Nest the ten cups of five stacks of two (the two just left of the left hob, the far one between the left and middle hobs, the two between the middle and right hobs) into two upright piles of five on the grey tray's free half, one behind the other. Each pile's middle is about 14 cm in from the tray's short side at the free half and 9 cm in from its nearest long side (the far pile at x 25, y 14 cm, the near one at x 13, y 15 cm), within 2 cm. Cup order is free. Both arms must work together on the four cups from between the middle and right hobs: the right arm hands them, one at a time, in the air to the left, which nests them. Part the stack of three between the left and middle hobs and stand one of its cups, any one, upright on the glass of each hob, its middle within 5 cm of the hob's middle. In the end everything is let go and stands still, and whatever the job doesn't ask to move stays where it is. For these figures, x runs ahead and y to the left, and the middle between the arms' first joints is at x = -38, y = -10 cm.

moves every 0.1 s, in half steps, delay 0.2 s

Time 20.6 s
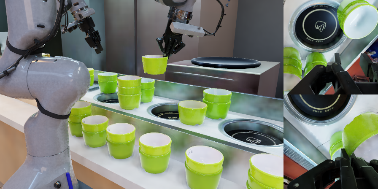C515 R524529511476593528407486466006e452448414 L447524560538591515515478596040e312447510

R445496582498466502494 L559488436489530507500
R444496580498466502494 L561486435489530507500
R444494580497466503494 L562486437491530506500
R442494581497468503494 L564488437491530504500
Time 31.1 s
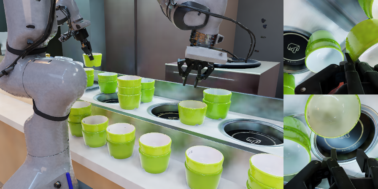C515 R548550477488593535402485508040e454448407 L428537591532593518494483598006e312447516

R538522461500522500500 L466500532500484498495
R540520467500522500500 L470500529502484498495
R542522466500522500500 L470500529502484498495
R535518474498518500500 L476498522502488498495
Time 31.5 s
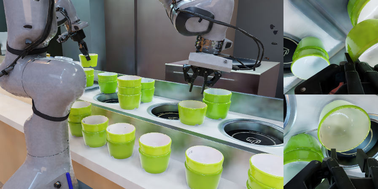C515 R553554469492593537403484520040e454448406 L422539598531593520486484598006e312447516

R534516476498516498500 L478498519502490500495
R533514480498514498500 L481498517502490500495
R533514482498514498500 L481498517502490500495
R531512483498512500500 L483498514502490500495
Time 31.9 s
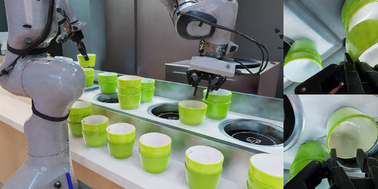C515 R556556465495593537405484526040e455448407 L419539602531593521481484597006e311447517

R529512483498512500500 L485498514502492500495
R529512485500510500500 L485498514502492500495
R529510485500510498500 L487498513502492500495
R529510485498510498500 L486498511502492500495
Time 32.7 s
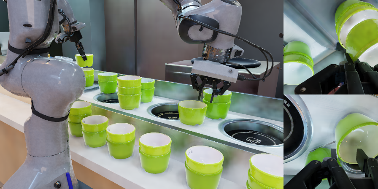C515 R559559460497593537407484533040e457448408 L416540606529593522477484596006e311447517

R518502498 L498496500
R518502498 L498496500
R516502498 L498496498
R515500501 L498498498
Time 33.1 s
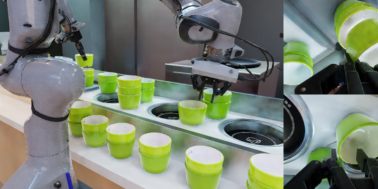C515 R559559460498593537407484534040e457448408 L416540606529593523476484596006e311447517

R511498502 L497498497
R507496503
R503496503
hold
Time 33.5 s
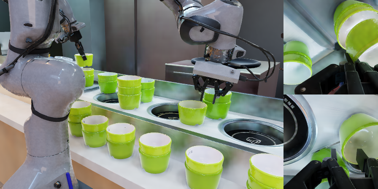C515 R561560460499593537408485535040e457449409 L415539606529593523475484596006e310447517

hold
hold
hold
hold
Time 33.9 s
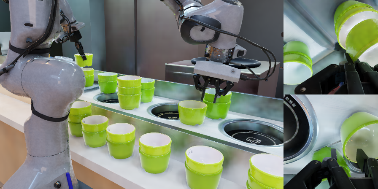C515 R562559460499593537408485535040e458449410 L415539606529593524475484595006e310447516

hold
hold
hold
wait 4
R499518506 L502522502
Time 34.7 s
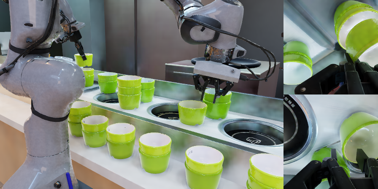C515 R561559460499593537408485535040e458449410 L415539606529593524475484595006e310447516

R499532513 L502540502
R499544515 L502552502
R500542510 L502544502
R504542507 L505540503
R507538505 L505534503
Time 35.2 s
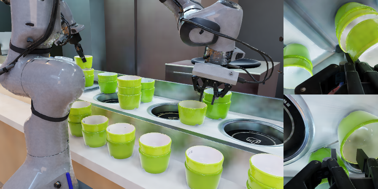C515 R560562462497593537408483536040e458449412 L415543605529593524475483595006e311447517

R509534504501498494500 L505532503
R511530502501498494500 L505530503
R511528502501498494500 L507528503
R510528500501498494500 L507526503500498498495
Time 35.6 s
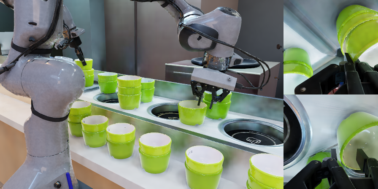C515 R560566464496593537408482536040e460450415 L414548605529593524475483596006e312447519

R509526502498498492500 L507526503
R511526502498498492500 L505524503
R508520500498498492500 L505520503
R510516498499498494500 L505514503
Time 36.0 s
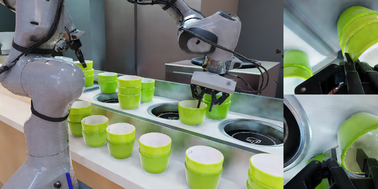C515 R560569465496593538408482536040e461451417 L415551605530592524475483595006e313448520

R509512496501498494500 L505510503
R509508496501498494500 L504508501
R509508496501498494500 L504506501
R509508496499498494500 L504506501
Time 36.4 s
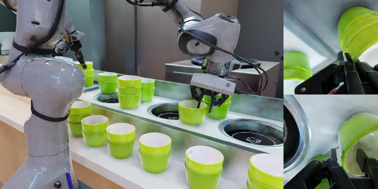C515 R560570465496593537408482535040e462451418 L415552605530592524475483595006e313448520

R507508496 L504504501
R503508497 L504502501
R502506498
L504498501
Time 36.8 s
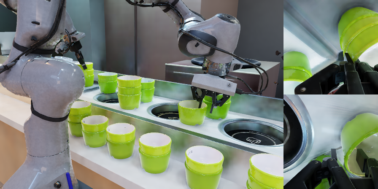C515 R561570465498593537408484535040e462452418 L415553605530592524474484595006e314448521

L502498502
L502498502
hold
R498498500
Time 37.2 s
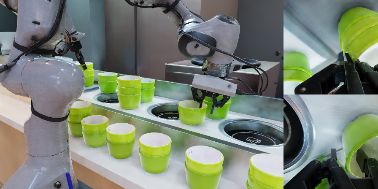C515 R561571464498593537408484535040e462452419 L415553606530592524474484595006e314448521

R498496500
R498496500
R498496500
R498496500
R498498500502500500460 L500500498498502500534
R498498500502500500460 L500498498498502500534
R498498500502500500463 L495484495498502500532
R498498500500500500474 L487470489498502500522
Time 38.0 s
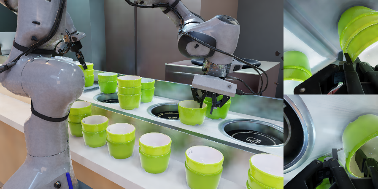C515 R561571464498593537408484535031e462452419 L415553606530592524474484595013e314448521

R498498500500500500484 L479446478498502502513
R498498500500500500494 L471424470
R498480500500500500494 L480420455498506500500
R498462500500500500494 L490424445498510500500
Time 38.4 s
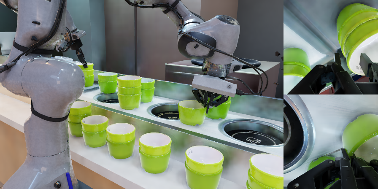C515 R561571465498593537408484535006e462452418 L416549606530592524475483595040e313448519

R497432503 L504444438498516500500
R493410504500498500494 L516462435496518501500
R491420504 L513480450496514501500
R478420521499492504494 L520486451496516501500
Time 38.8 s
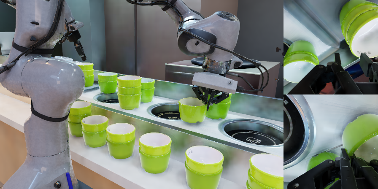C515 R562567465500593537407486534006e461451416 L416538600531592524478483596040e308446513

R467424534497486507494 L526486449496516501500
R458432550495480505494 L532484442496520501500
R453438564495476505494 L537480436497520503500
R449444567495474505494 L539480436498522502500
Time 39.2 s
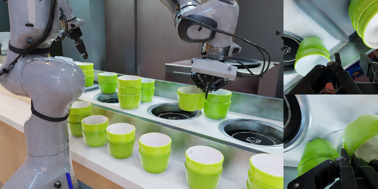C515 R559556468498592539405486529006e456449409 L421535593533592521485483597040e308446512

R449448567493472506494 L539478438498522500500
R451450564493472504494 L540480440498522500500
R452450562493472504494 L538482440496522501500
R452450562493470504494 L538482440497520503500
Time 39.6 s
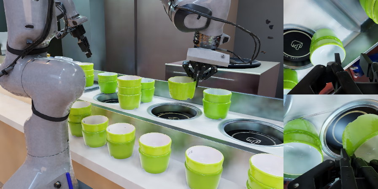C515 R551548478493592539402485515006e454448407 L428532585535592518495482598040e308446511

R452450560492470502494 L540484442497520503500
R452450560492468502494 L544484441497522503500
R452452560492468502494 L547486442496522501500
R451452558492468502494 L547488444496522501500
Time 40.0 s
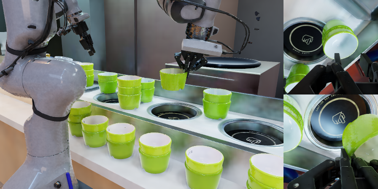C515 R544541489487592538401485501006e453447408 L434528576536592516504482598040e309446510

R451454558492468500494 L547488444496522501500
R451456558490468500494 L547488444495522503500
R452460560490468500494 L547488444495522503500
R452468562490466500494 L549486444495522503500
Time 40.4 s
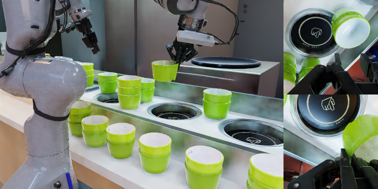C515 R535534499481591536402486486006e452447409 L441525568537592512513482597040e311447510

R455476563490466500494 L549486444496522501500
R456490567490466500494 L549486444496522501500
R455498572487466499494 L549486444497522503500
R453506574488466501494 L549486444497522503500
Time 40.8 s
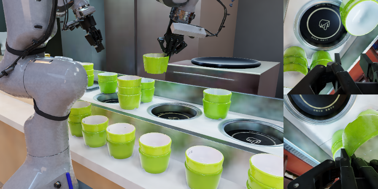C515 R526528509476591533406486470006e451448411 L449522559538592509522482596040e313447512

R451508576490466500494 L549486444497524503500
R451508576490466500494 L549488446497524503500
R452508578492466500494 L550488448497522503500
R450506579492466502494 L550488448498522502500
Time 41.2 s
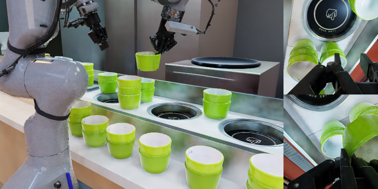C515 R517527519472592527412487454006e451449417 L456519551539592504532482593040e317448513

R448506579492466502494 L550488448498522502500
R446506580492466502494 L550492448499524504500
R447508582492466502494 L550494450499524504500
R464508561492476502494 L538500467501518504500
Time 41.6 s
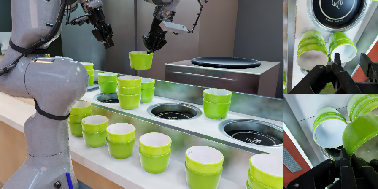C515 R508527529469592522421488440006e452450423 L463516542539592500540483590040e321449514

R469510556492478502494 L536502469501516504500
R472510549493478504494 L533504472501516504500
R470508548493478504494 L530504471500516502500
R478508540492484502494 L522504479500512502500
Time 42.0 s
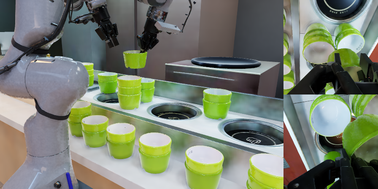C515 R500527538467593518429488430006e452453430 L469515536539592497547483587040e326451516

R482510537492486502494 L518506482500512502500
R485510532492488502494 L515506484501510504500
R484510528492488502494 L515504484501510504500
R486510528492490502494 L513504487501510504500
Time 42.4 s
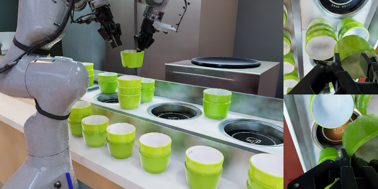C515 R496526542465593515435488425006e452454434 L472515532539592495551483584040e329452517

R487510525492490502494 L513504487500510502500
R487512523492492502494 L512506489500510502500
R489512523492492502494 L510506490500508502500
R487512523492492502494 L510506490501508504500
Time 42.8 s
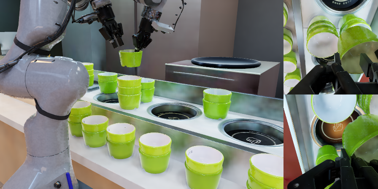C515 R494526545465593513439488422006e452455436 L474515530539592494553483583040e330453518

R492512518492494502494 L506506492501508504500
R495512515490496502494 L503504495501506504500
R498512511490496502494 L502504498
R500512508492498502494 L500504500
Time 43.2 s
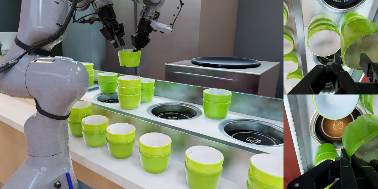C515 R492526547465593512441488420006e453456437 L476515528538592493555483582040e332453518

R502512508492498502494 L500506500
R502512508492498502494 L498506498
R502512508494500501494 L500506498
R506508509
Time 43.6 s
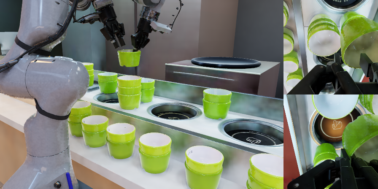C515 R491526547464593511442487420006e453457439 L476516528538592493556483581040e332454518

R505502505
R502496502
R500492500
R498494498
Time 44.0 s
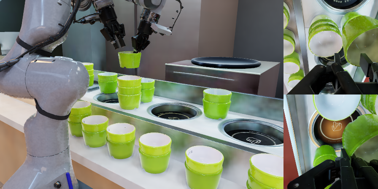C515 R492528548464593508443485419006e454459441 L476516528537593493557484581040e333454519

R495496497
R495500497
R495500497
R497500497
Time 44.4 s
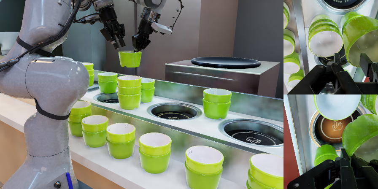C515 R492528549464593509442485420006e454459442 L476516528537593493557484581040e333454519

R499500496
R499500496
R499500496
R497500497
R497500497
R497500497 L506516499
R497500497 L510530498500500498500
R497500497 L514540499
L514536499
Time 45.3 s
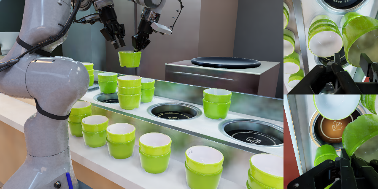C515 R492528549464593509442485420006e454459442 L476517528536593493557484581040e333454519

L516532498
L516528497
L516524497
R503502503 L514524497501500494500
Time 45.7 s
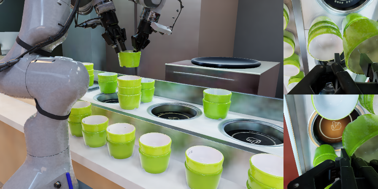C515 R492527548463593508442484420006e453458441 L477521528536593492557485581040e335455520

R503502503 L513524495501498494500
R503500503 L513524495501498494500
L511524495
L509518496
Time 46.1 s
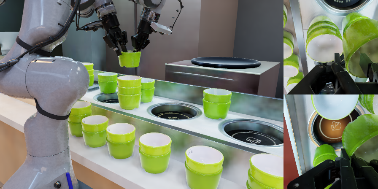C515 R492527548463593509442485420006e453458441 L479524528536593492557485580040e336456521

L507512496
L507508496
L507504494
L503504495
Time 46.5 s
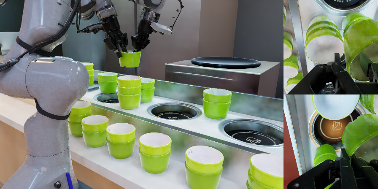C515 R492527548464593509442485420006e453458441 L479526528537593492557485581040e337456521

L502504498
hold
L499500504
L497498505
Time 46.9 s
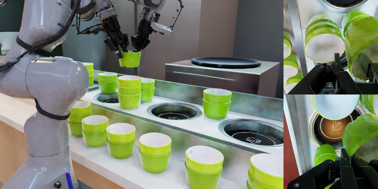C515 R492527548464593509442485420006e453458441 L480527527539592492557483580040e337456521

L497498503
L498496500
L498496500
L498496498
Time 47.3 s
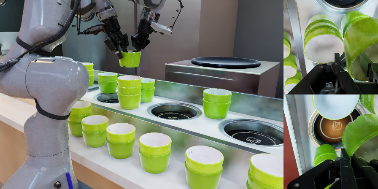C515 R492527548464593509442485420006e453458441 L480527527539592492557483581040e337456521

L498496500
L498496500
hold
L498500500500502500460
L498504500500502500460
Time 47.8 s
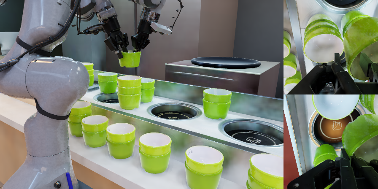C515 R492527548464593509442485420006e453458441 L480527527539592492556483581040e337456520

L498504500500502500464
L498504498500502500474
L498502500500502500483
L500502500500500500493
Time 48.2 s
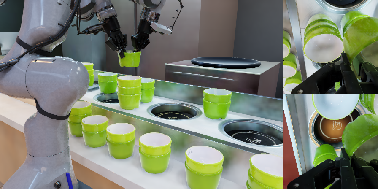C515 R492527548464593509442485420006e453458441 L480527527539592492556483581013e337456520

L500500502500500500495
L500500502500500500495
L500500502500500500495
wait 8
R499500496498498500534
R499500496498498500534
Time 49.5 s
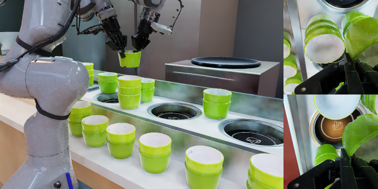C515 R492527549464593510442486420006e453458441 L480527527539592492556483581006e337456520

R507484496498498500532
R519470502500500498522
R531450501502502498512 L501498496
R542438503 L501498494
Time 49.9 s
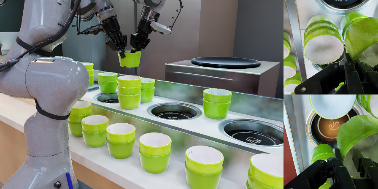C515 R491526547462592507443483420032e454458441 L480527528539592493556483581006e336456520

R556446494502510498500 L493498504500498500495
R570458484502516498500 L485498514500496500495
R578488474502524498500 L468500530500490500495
R580510466502530498500 L455500545500484500495
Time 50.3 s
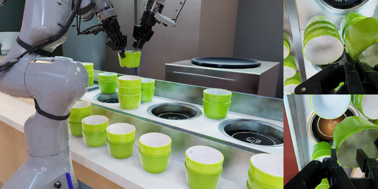C515 R496517544462592508442483420040e456458440 L480527528539592493556483581006e336456520

R577524458500534498500 L442498554498480500495
R574532455502536498500 L437496557498476498495
R570534454503536497500 L435494556498474498495
R567534450505536497500 L434496554498474498495
